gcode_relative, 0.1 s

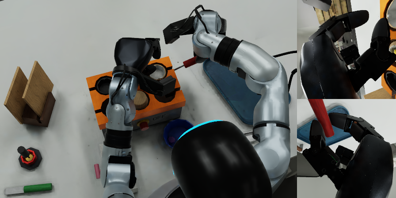R 346 -184 129, -53 11 -84, 79 -31 -54, 16, tips 13 75 130, 13 95 129, -36 41 63. L 370 -62 158, 20 -44 -88, -64 62 -46, 16, tips 5 -76 128, 5 -96 128, -41 -45 60. Camera -69 135 950, 40 -17 -90, -39 -92 0

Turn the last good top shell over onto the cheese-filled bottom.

T1 G91 G1 X0.5 Y3.6 Z0.0 A0.0 B0.0 C0.0 S0.0
T2 G91 G1 X0.0 Y0.0 Z0.0 A0.0 B0.0 C0.0 S23.2
